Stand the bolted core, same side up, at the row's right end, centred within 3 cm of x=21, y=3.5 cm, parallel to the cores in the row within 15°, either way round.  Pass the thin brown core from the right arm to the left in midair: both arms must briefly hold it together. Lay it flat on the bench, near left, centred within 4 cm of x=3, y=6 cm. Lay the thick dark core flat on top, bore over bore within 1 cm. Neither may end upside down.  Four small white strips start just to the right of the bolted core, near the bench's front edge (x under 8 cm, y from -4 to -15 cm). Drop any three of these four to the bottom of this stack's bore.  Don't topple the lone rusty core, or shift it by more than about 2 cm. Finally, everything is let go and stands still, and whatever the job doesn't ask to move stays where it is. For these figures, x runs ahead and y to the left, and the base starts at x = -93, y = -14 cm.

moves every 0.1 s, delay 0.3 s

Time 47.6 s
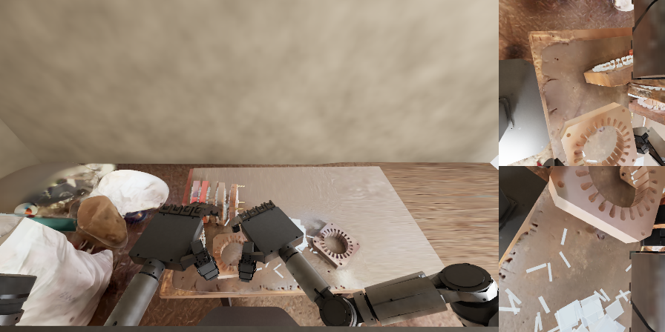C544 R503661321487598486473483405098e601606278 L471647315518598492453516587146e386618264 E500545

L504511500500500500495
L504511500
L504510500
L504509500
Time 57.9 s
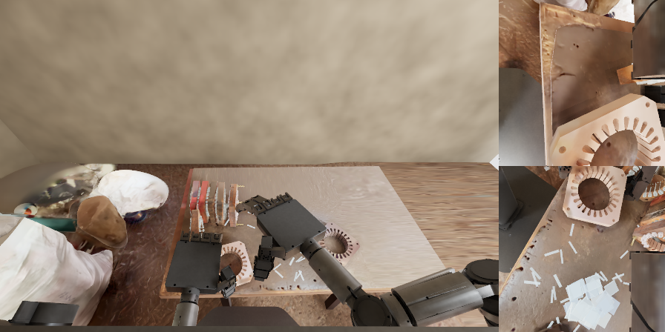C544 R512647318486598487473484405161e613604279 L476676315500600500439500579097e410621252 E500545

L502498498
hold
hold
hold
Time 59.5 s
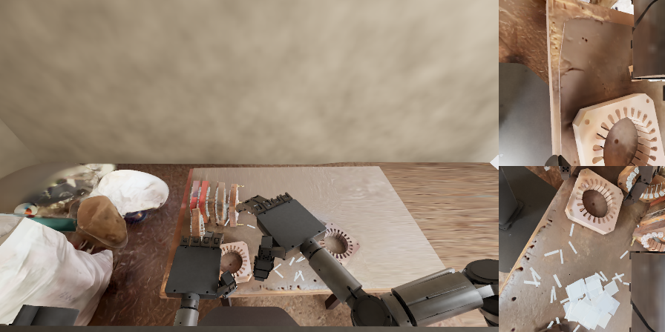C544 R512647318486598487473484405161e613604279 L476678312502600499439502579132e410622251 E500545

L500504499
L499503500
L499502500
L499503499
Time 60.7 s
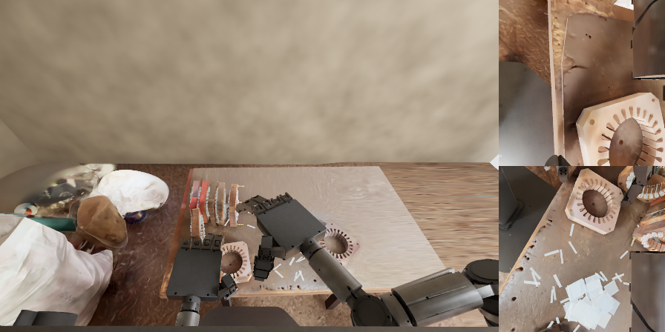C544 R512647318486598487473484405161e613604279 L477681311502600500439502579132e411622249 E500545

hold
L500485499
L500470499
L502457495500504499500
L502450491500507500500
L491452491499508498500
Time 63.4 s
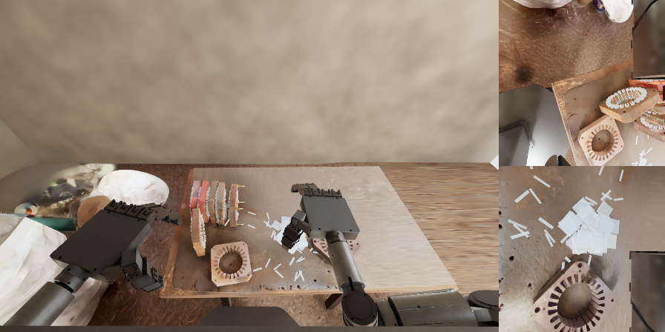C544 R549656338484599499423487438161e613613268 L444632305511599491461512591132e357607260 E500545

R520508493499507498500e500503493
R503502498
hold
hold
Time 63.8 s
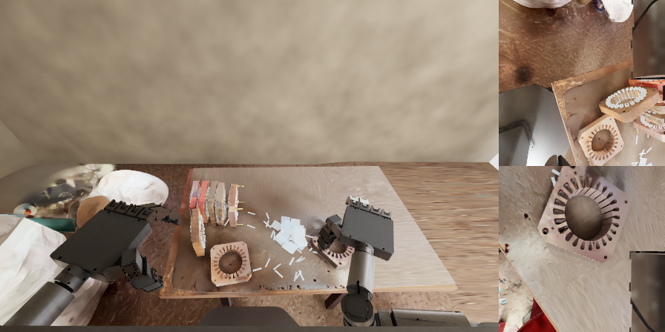C544 R579666334494600500404494472161e613619259 L444632305511599491462512591132e357607260 E500545

hold
R499511499e496502498
R496533494e490505492
R496547490e485507488
R499538490e488505490
R501516495e495502496
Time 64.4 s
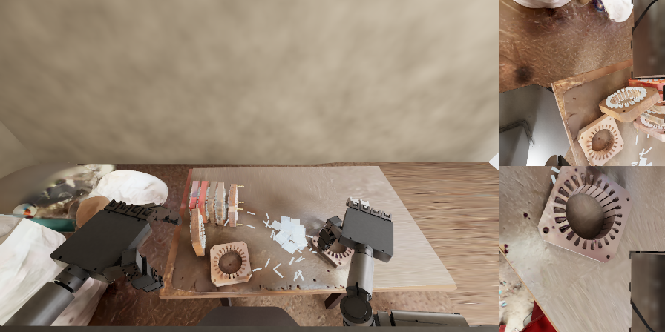C544 R579669334493600501404493473161e612619258 L444632305511599491461512591131e357607260 E500545

R500503499
hold
hold
hold
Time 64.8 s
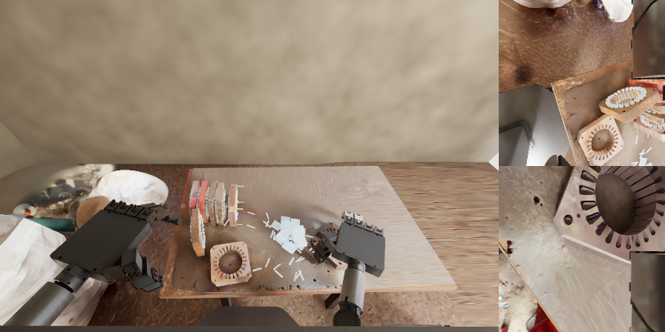C544 R578682330493600500404493473161e608621254 L444632305511599491461512591131e357607260 E500545

R498500500500500500477
R497499500500500500477
R498499500500500500480
R500500500500500500488
R500500500500500500484
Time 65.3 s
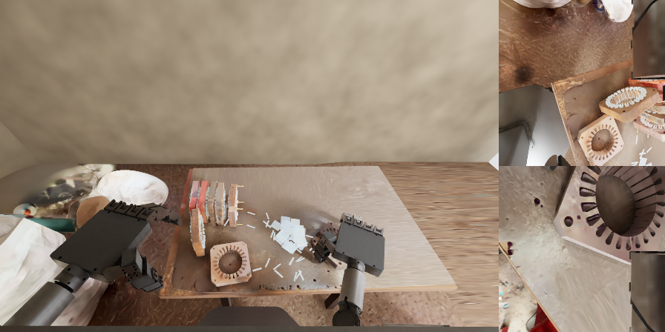C544 R578682330493600500404493472142e608621254 L444632305511599491461512591131e357607260 E500545

R500500500500500500488
R500501500500500500495
R500501500
hold
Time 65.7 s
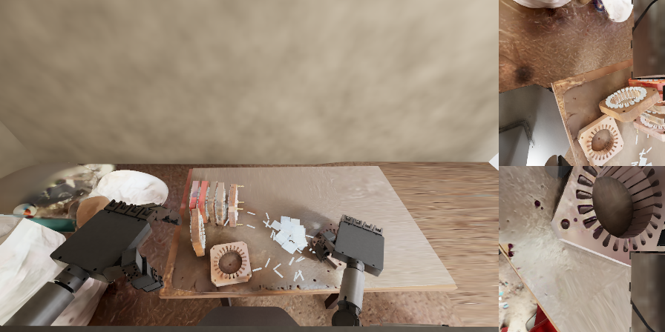C544 R577681331493600500404493472119e608621254 L444632305511599491461512591131e357607260 E500545

hold
R501500502500500500488
R503500503500500500488
R504500504500500500485
R505501504500500500487
R505501504500500500482
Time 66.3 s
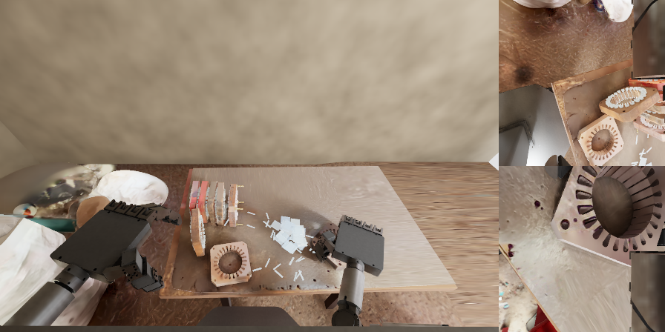C544 R577681331493600500404493472113e608621255 L444632305511599491461512591131e357607260 E500545

R506500504500500500485
R505500504500500500482
R503500503500500499484
R502499502500500499486
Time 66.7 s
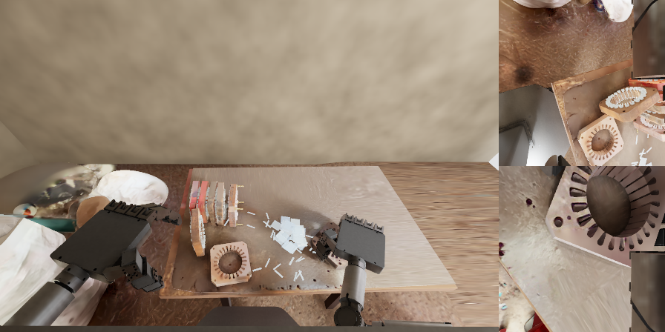C544 R579681332492600500404492472102e609620255 L444632305511599491461512591131e357607260 E500545

R501499500500500500486
R501494500500500500486
R501489500
R500480500
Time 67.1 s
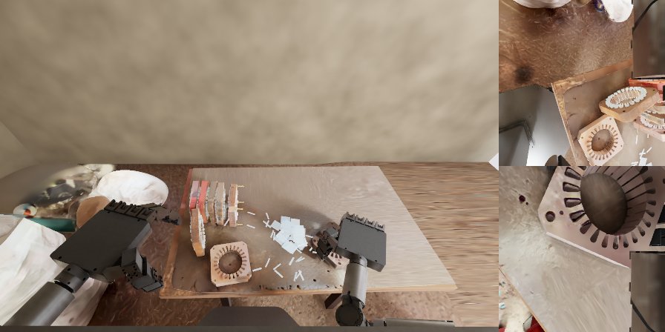C544 R580681333492600500404493472099e610620256 L444632305511599491461512591131e357607260 E500545

R499471501
R499481501
R499495501
hold
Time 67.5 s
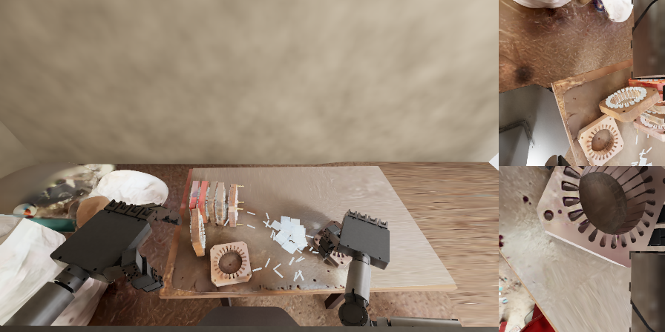C544 R581675333494600499404494472098e612620256 L444632305511599491461512591131e357607260 E500545

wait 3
R493500503501498501490e499500501
R473498509502491502490e495499506
R447495514503483504490e491497511
R423492515504475505490e486495516
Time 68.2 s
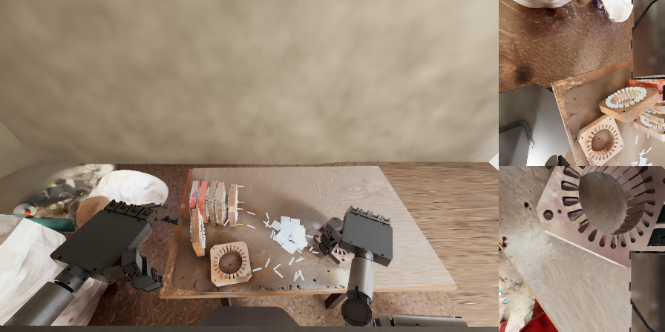C544 R580672333493600499404493472098e613619257 L444632305511599491461512591131e357607260 E500545

R407490510504470504490e482493519
R400489501503466503490e480491521
R399491489502464501490e479489521
R406495479502465499490e478487520
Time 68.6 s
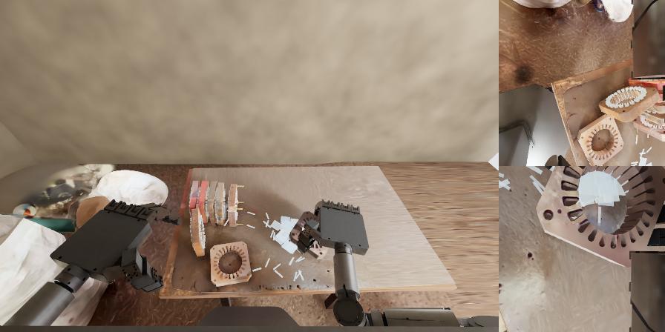C544 R555670339488599501417490445098e609617262 L444632305511599491461512591131e357607260 E500545

R418499471502466497490e479487518
R435504468501470495490e482487516
R453507471500476493490e484489513
R469507476500482494490e488491509
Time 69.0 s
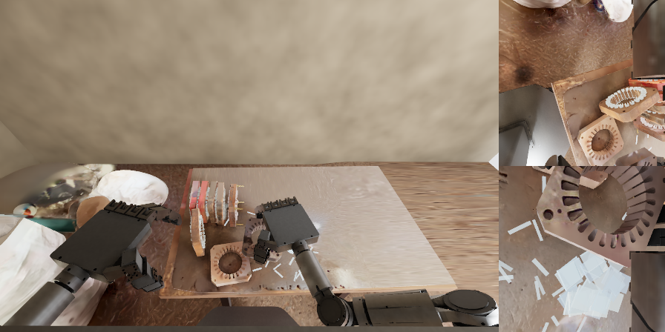C544 R514668333488599496456491411098e601613270 L444632305511599491461512591131e357607260 E500545

R483505486500489497490e493495505
R494502496501496499490e497498502
hold
hold
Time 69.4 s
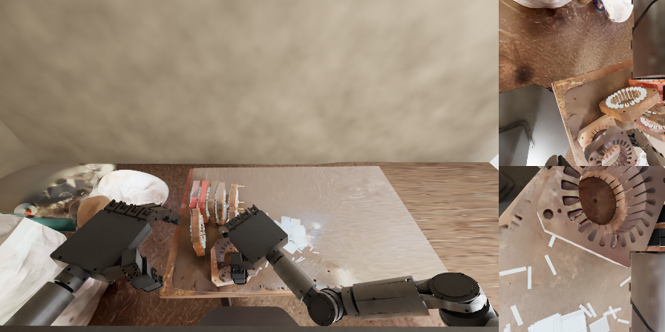C544 R496671322497600493487493401098e595609275 L444632305511599491461512591131e357607260 E500545

hold
hold
R497503502
R495506504
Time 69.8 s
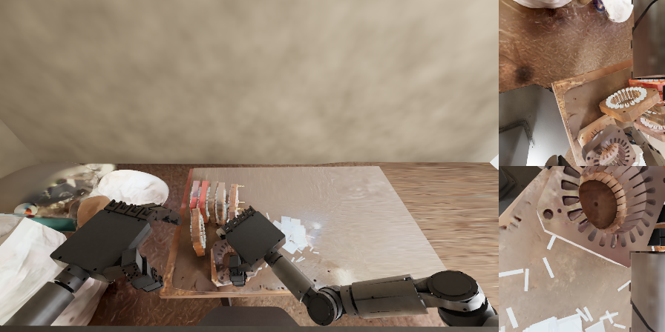C544 R495671322498600494488494401098e594608276 L444632305511599491461512591131e357607260 E500545

R494507505
R494508506
R496506503
R499505501
R500506500
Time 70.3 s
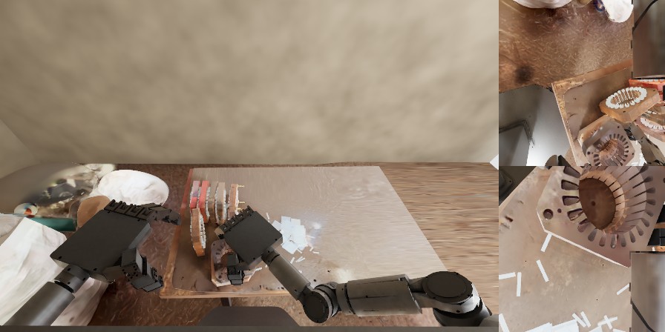C544 R493673323498600493488493401098e591608275 L444632305511599491461512591131e357607260 E500545

R500506500
R500503497500500499504
R502502495
R502501494500500500514
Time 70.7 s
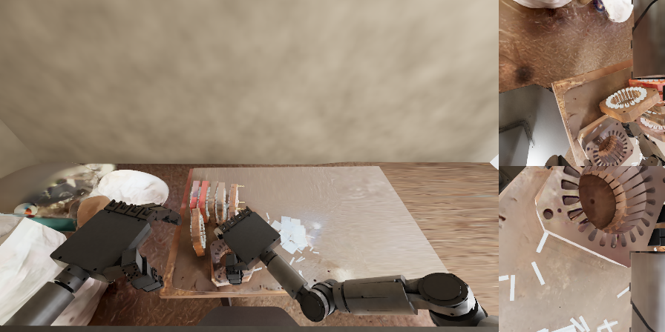C544 R492675324498600494488493401098e589608275 L444632305511599491461512591131e357607260 E500545

R502501494500500500496
R502501494
R503501495
R503501494500500500509
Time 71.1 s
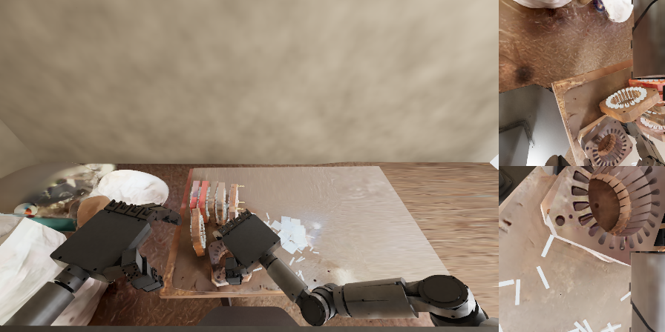C544 R492676322498600494489493401107e590609274 L444632305511599491461512591131e357607260 E500545

R502501494500500500509
R501500497500500500522
R501501499499500500517
R501501500500500500506
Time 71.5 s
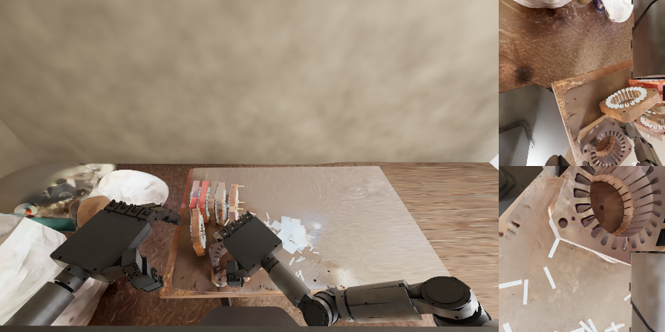C544 R493676320498600494489494401109e591609273 L444632305511599491461512591131e357607260 E500545

hold
hold
hold
R500501500500500500518
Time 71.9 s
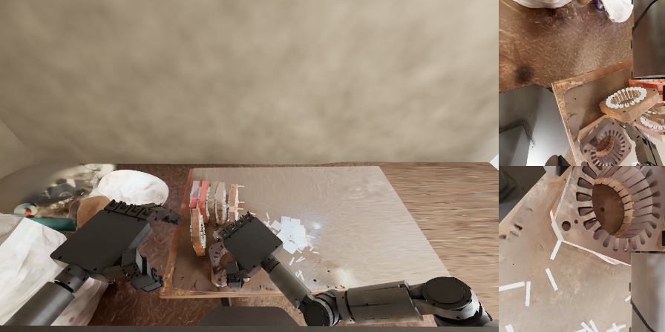C544 R493675319497600494489493401128e591609273 L444632305511599491461512591131e357607260 E500545

R500501500500500500518
R500501500500500500506
hold
hold
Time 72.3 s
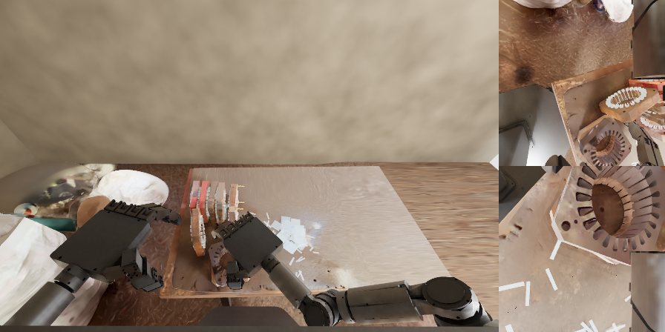C544 R493675319497600494489493401142e592609273 L444632305511599491461512591131e357607260 E500545

hold
R500482500
R500464500
R504468501499500501468
R510481500499500501468
R512485501500500500460
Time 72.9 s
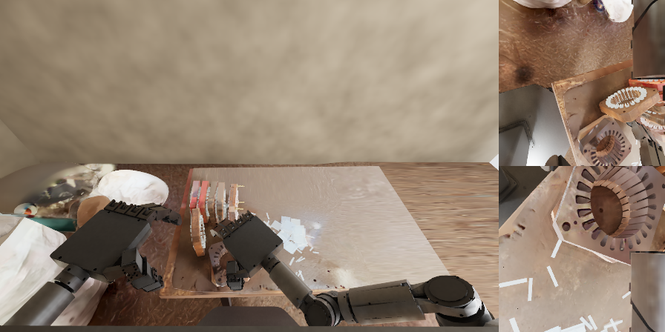C544 R493671319499600494489494401146e593609274 L444632305511599491461512591131e357607260 E500545

R512485501500500500470
R512485500500501500460
R512485500500501500469
R506492500500500501488
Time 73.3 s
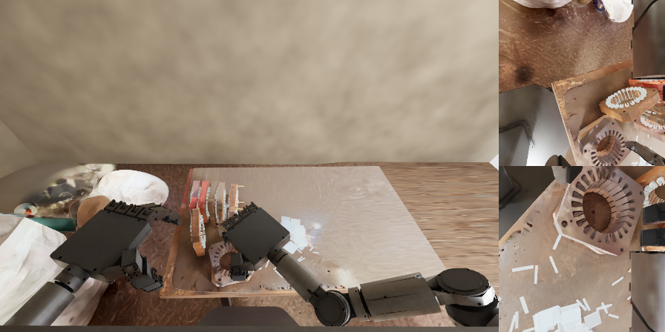C544 R497661319498600494489493401088e600608277 L444632305511599491461512591131e357607260 E500545

R502498501
hold
hold
hold
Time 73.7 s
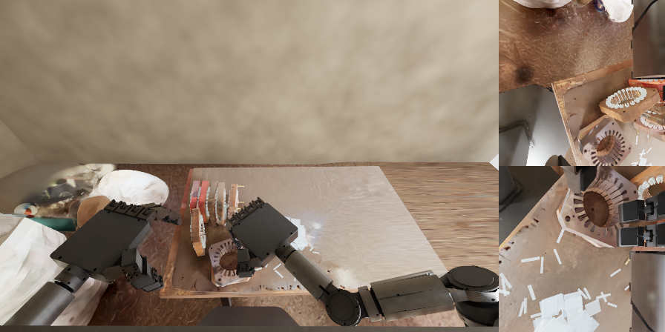C544 R501656319497600494488493401052e604607278 L444632305511599491461512591131e357607260 E500545

hold
R505505498501498497500e503497503
R519516492505492491500e512491510
R539531487508487483500e523483517
R560542486508485478500e530477519
R571542487505487478500e532475517
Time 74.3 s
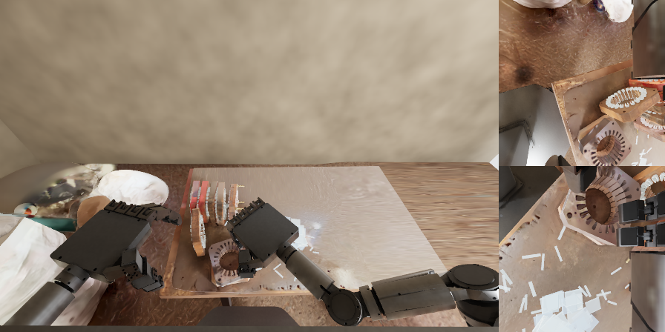C544 R503658318501600496491496400052e606605279 L444632305511599491461512591131e357607260 E500545

R569535490502491481500e528477512
R547522494501495488500e519485507
R520508498500498495500e508494502
R504501500
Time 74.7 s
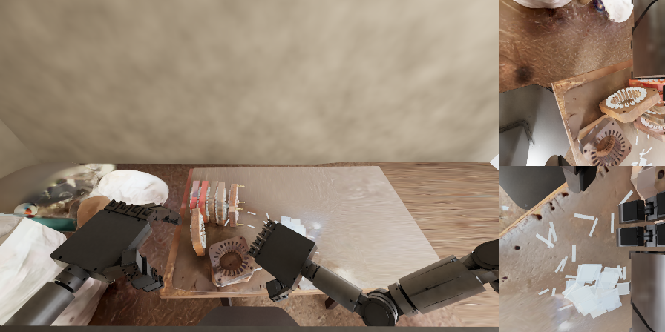C544 R527674311530595507511503401052e617597285 L444632305511599491461512591131e357607260 E500545

hold
hold
hold
R499502500
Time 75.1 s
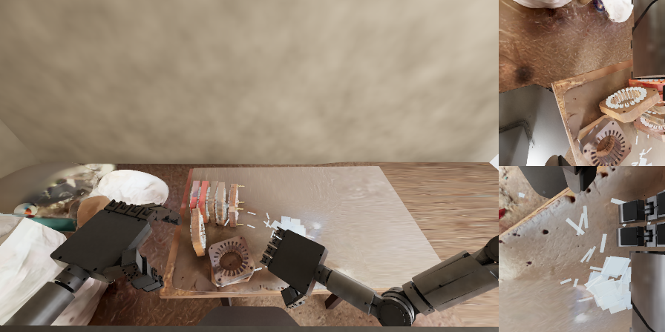C544 R535678310537593508515502401052e621594286 L444632305511599491461512591131e357607260 E500545

R498504499
R498504499501501500500e504512490
R499504499e506514488
R499504498
R499503500
R499503500
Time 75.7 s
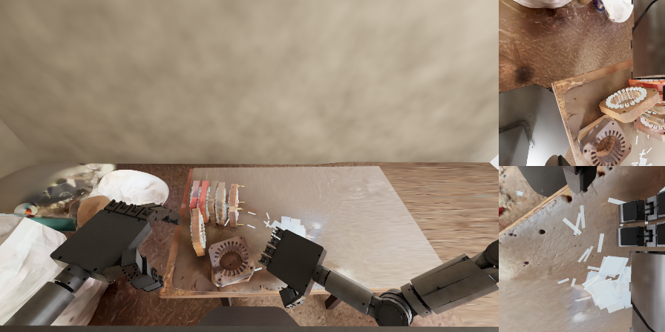C544 R534678310537593509515504401052e621596285 L444632305511599491461512591131e357607260 E500545

R499502499e503508493
R499502499e504509492
R499503500
R499503501
